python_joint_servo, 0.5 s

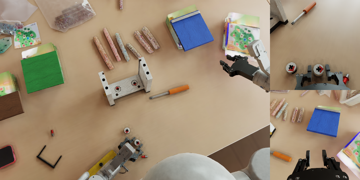R joints 58 106 -96 -115 76 -4 9, 388 -389 194, 78 31 -55, 37 -93 0, 28. L joints 10 53 55 -112 -19 2 -2, 221 30 21, 41 -75 -52, -88 -48 0, 32. Camera 130 64 1126, 27 -9 -96, -32 -95 0
right.servo_j([1.016, 1.855, -1.678, -2.007, 1.329, -0.070, 0.155])
right.gripper.move(0.028)
left.servo_j([0.183, 0.930, 0.963, -1.952, -0.329, 0.037, -0.040])
left.gripper.move(0.032)

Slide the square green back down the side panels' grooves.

right.gripper.move(0.029)
left.servo_j([0.242, 1.060, 0.940, -2.033, -0.364, -0.020, -0.012])
left.gripper.move(0.033)
